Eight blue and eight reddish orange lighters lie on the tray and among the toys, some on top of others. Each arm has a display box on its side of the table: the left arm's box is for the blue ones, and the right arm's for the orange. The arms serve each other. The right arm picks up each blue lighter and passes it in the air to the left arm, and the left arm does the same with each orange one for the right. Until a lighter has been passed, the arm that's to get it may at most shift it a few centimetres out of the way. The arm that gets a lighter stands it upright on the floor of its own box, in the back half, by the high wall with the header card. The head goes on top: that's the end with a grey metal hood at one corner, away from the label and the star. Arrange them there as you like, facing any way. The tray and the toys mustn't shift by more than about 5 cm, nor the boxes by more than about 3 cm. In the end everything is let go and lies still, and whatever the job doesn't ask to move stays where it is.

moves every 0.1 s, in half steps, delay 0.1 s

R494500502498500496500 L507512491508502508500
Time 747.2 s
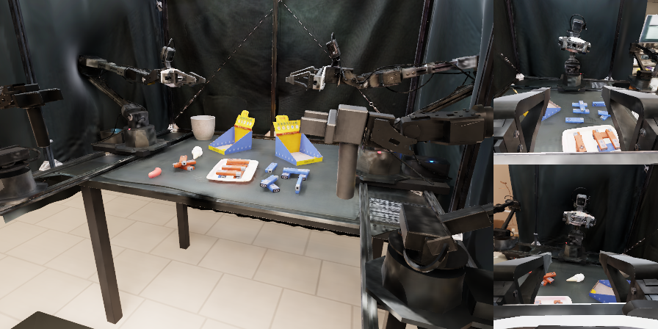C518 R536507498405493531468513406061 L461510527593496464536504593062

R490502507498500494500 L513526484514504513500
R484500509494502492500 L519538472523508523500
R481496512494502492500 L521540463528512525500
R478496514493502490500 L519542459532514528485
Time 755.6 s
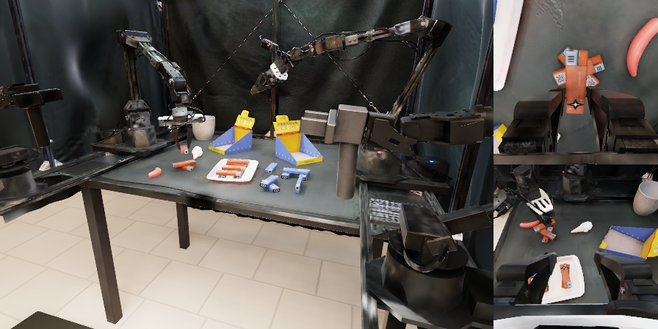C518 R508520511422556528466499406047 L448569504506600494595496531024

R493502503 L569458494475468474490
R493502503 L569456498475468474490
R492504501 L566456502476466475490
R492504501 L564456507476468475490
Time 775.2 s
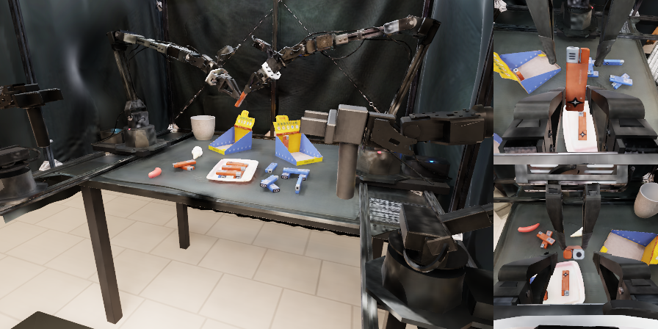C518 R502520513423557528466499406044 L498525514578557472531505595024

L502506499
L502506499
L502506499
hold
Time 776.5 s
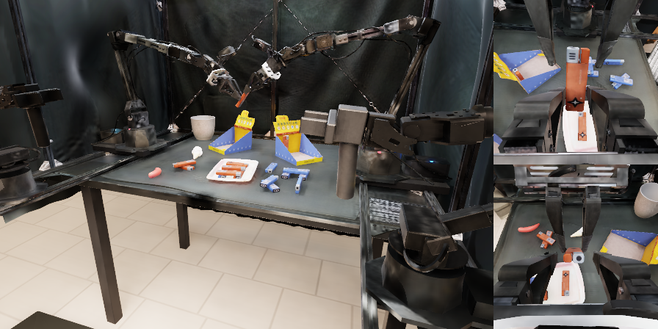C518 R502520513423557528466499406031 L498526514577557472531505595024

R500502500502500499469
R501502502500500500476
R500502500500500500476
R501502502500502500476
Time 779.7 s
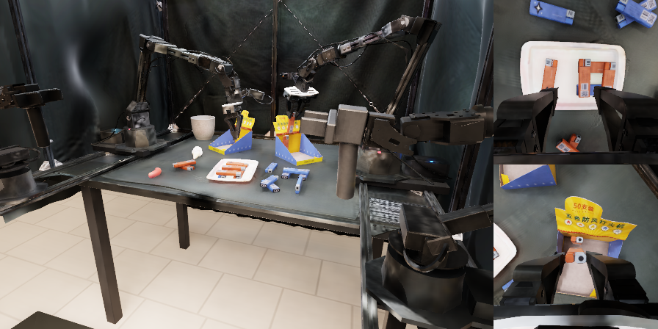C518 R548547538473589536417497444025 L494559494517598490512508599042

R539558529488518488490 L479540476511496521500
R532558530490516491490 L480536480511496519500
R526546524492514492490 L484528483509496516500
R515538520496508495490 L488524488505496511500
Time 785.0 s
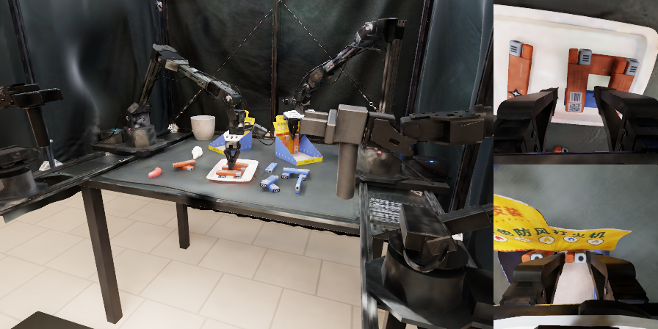C518 R554571550485594530410500457025 L489582489500600500504500600042

R500498500501500502511 L501500502500500500460
R502500499500500500509 L500500500500500500472
L500500500500500500477
L501500502500500500477
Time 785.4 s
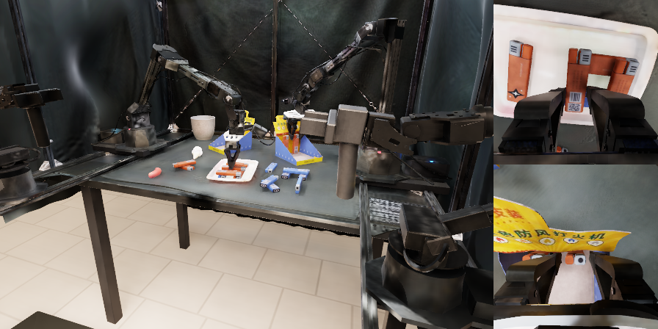C518 R554571550484594531410499457034 L489582489500600500504500600024

L500500500500500500477
R504482494 L503478501
R505464491 L500460500
R510442483502498499511 L508430503496502495490
R510430474502498499511 L519406503490502487490
R503420462505494502507 L531396511484506472490
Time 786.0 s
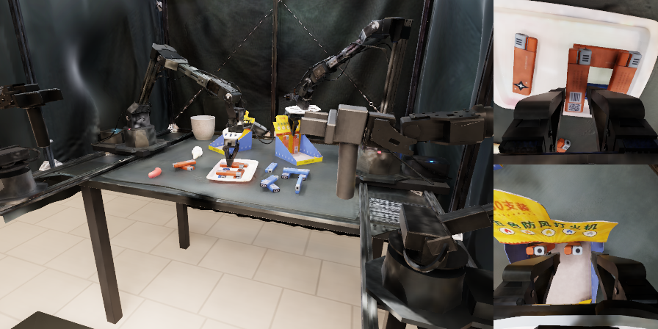C518 R556564548485594530410500457041 L488579490498600501505499600024

R491414449507488506500 L536402523480506465490
R460430458511480510500 L532418534482506464490
R435452471512474512500 L530432539485506465490
R436472482511476510500 L524444531487504471490
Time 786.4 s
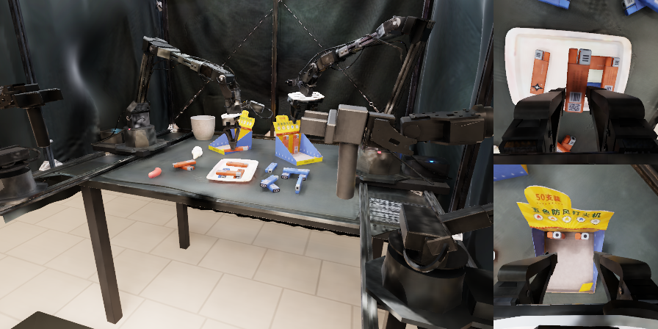C518 R553551541479592534413499451045 L492565492515599492510507599024

R430468485514474511500 L520446531488504472490
R425464482515472515500 L517444534489506470490
R427466483513476514500 L516446532490504472490
R428464479513476514500 L514448533492504471490
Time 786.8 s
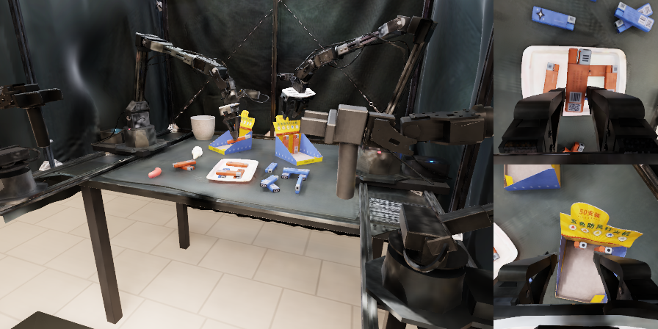C518 R541546538466587537422497437045 L495557497532594484516511598024

R424462476513474516500 L512446534492504471490
R430464474513476514500 L512448532492504471490
R430460469513476516500 L509448535494504470490
R428458466513474516500 L507450536494504470490
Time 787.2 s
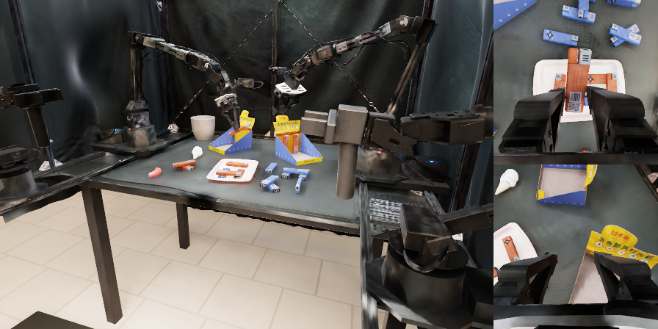C518 R530541534455581538432496427045 L495550502545587479521513597024

R431458467513476516500 L506450534494504472490
R431456462513476516500 L504452535496502471490
R432452460514476518500 L501454537495502469490
R433454457512476517500 L500456535496504471490
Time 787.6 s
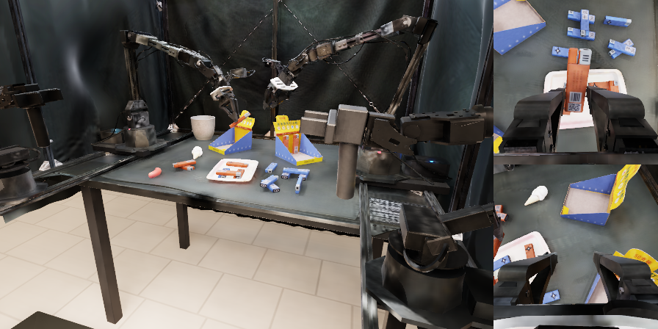C518 R520534528443573536443496418045 L495543507558578476525511596024

R436452454512476517500 L498456536496502471490
R441454454512478517500 L495460535497502473490
R447458453510480518500 L496464530499502477490
R455462463508484514500 L499470527500500480490
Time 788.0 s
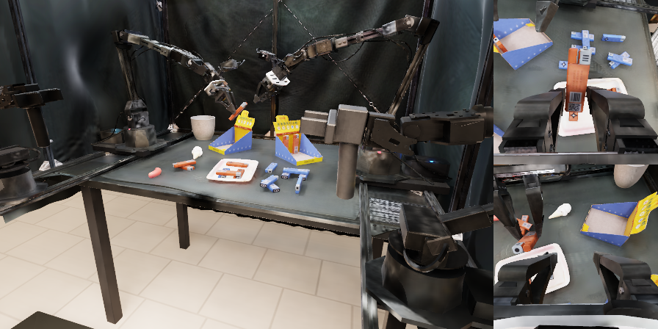C518 R512528522433567533453497412045 L493537511567569473529509595024

R465468469507486512500 L499478522500500485490
R471472473506488508500 L500482520501500487490
R474474476504490509500 L501484517500500489490
R478478479503492507500 L503488516500498489490
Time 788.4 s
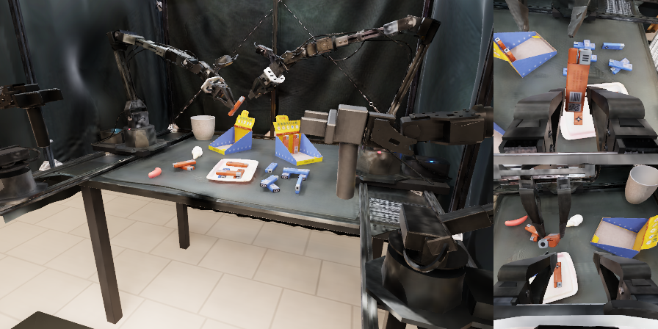C518 R506524517427561531460498408045 L492533514573562472531506595024

R479480481503492507500 L502490514499498492490
R481482482502494506500 L502490514499498492490
R481482482502494506500 L502490514499498494490
R481482482502494506500 L504490514499500494490
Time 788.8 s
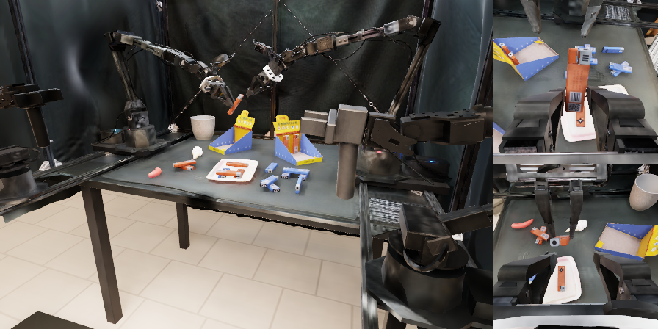C518 R505522515425559529463499407045 L491532515575560472531506595024

R483484486502494506500 L505494511
R486488489502496506500 L507494510
R490490491 L506496508
R492492492 L506498508
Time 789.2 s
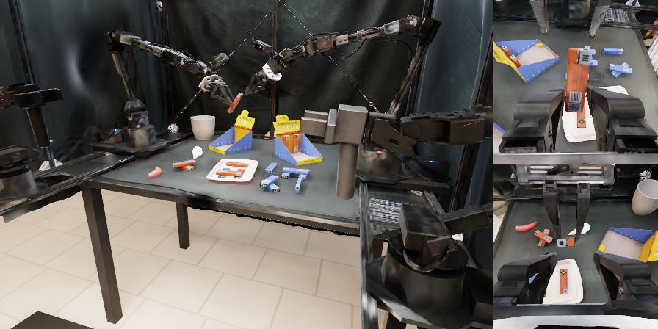C518 R503521514423557529464499407045 L491531515576558471531505595024

R492494492 L505498507
R492496492 L505500507
R493496494 L505498507
R497498497 L503500503
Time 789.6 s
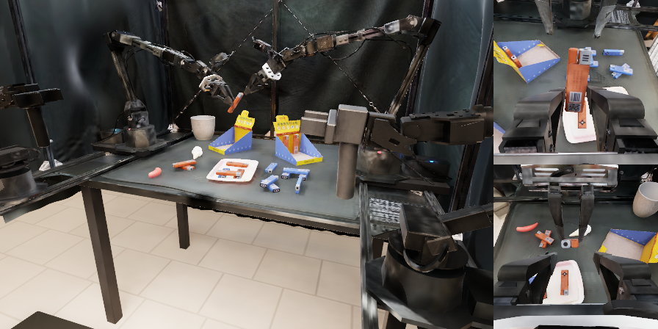C518 R503520513423557528465499406045 L492531516576558472531505595024

hold
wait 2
L529480492
L558462483
L552464484
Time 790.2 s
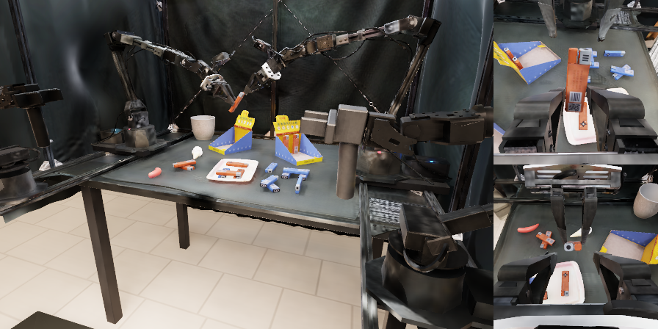C518 R503520513423557528465499406045 L496529515576558472531505595024

L526478491
L511490495
L507492495
L507494495
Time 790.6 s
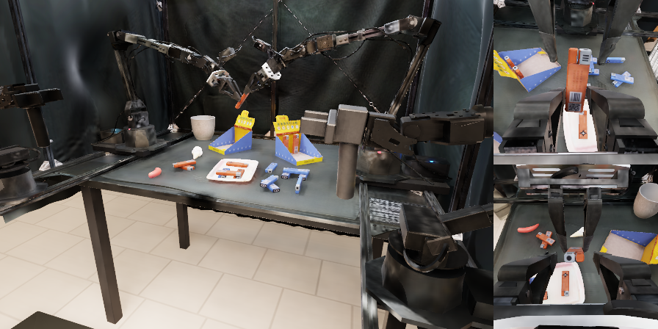C518 R503520513423557528465499406045 L498527515576558472531505595024

L507494495
L503494497
L501496497
hold
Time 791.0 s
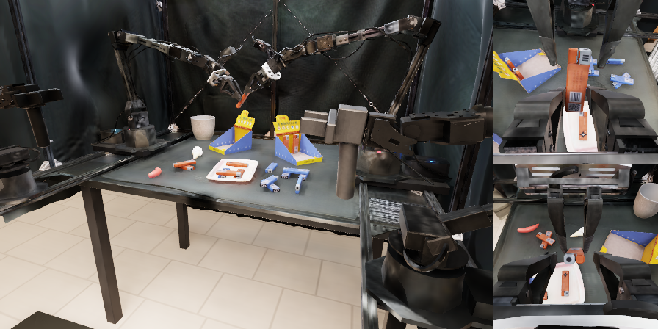C518 R503520513423557528465499406045 L499527514577558472531505595024

hold
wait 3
R500498500500500500460
R500498500500500500460
R498498501500500500468
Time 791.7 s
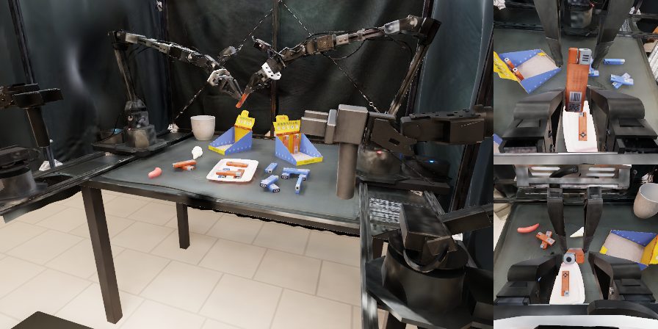C518 R502520513422557528465499406025 L499526514577558472531505595024

R501500502500500500476
R501500502500500500476
R500500500500500500476
L500500500500500500523
L500500500501500502523
L500500500500500500519
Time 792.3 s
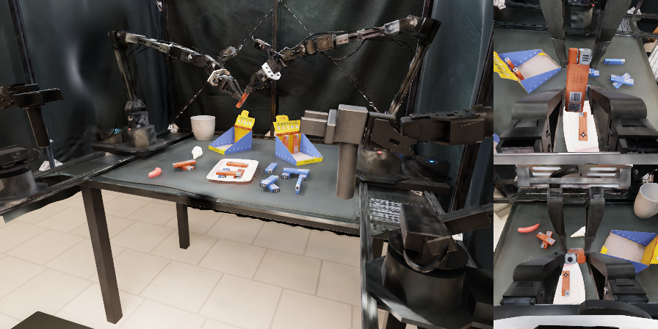C518 R502520513422557528465499406024 L499526514576558472531505595034

hold
hold
hold
hold
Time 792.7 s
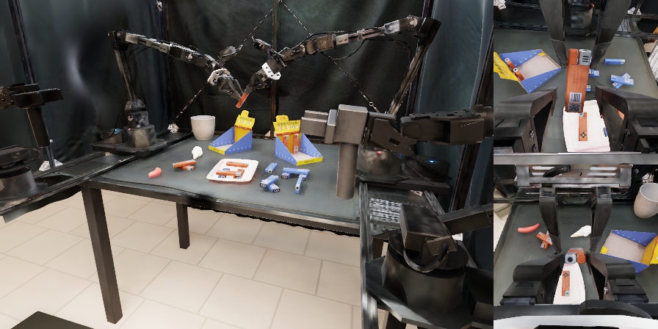C518 R502520513422557528465499406024 L499526514577558472531505595045

R522488495499500498490 L480488504500500504500
R544476490498502496490 L459474507
R559498505493512490490 L468490486499500518500
R564532522487520484490 L484516463499500529500
R551542528487518484490 L496524460499502527500
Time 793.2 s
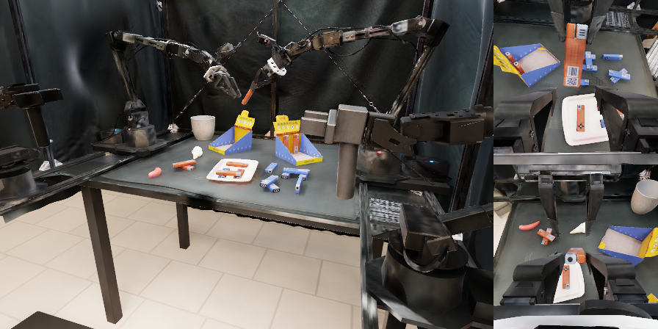C518 R510519513426561529461497408024 L495526513571565473530508595045

R547550532487522484490 L503534453501502528500
R547560534483524481490 L507544447501498532500
R541556528486520482490 L505540452501498528500
R548560529485522480490 L502544449503500527500
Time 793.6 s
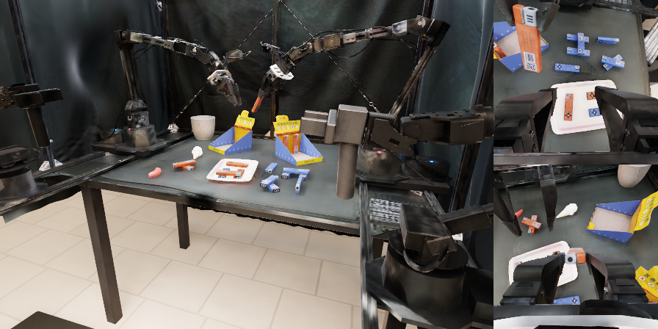C518 R516525518435569532451494413024 L496532506560575473528512595045

R553564532485526480490 L503548446505498531500
R547556528486522482490 L502542454505498526500
R549556527486524482490 L495544452506498528500
R555558526485526480490 L491548449506496530500
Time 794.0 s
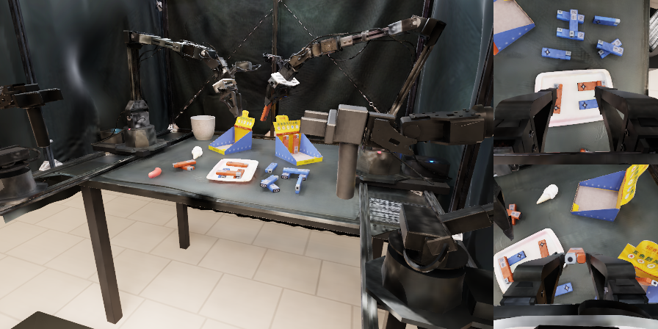C518 R523533523446577534439492421024 L496540498546585476525514596045

R551552522488522481490 L490542452507496525500
R554550520488524481490 L486544452509496526500
R561556519486526482490 L483548451510496528500
R555550517487522484490 L484542457509498525500
